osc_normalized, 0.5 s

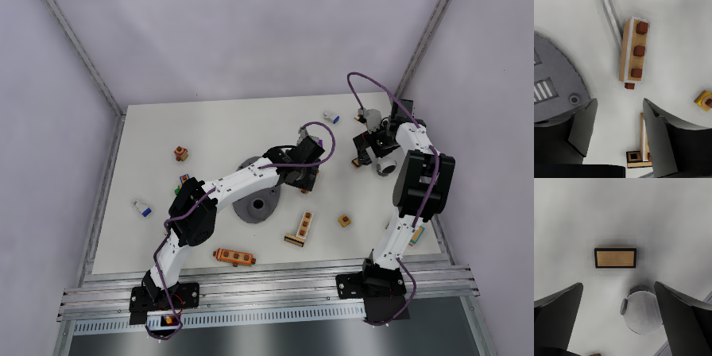R 422 -383 69, 43 24 -87, 48 -88 0, 94. L 315 -119 102, 50 -30 -81, -44 -90 6, 59. Camera -179 4 974, 50 -2 -86, -6 -100 -1

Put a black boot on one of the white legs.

[0.000, 0.000, 0.000, 0.000, 0.000, 0.000, -1.00, -0.065, -0.190, -0.054, 0.190, -0.161, -0.177, -0.26]
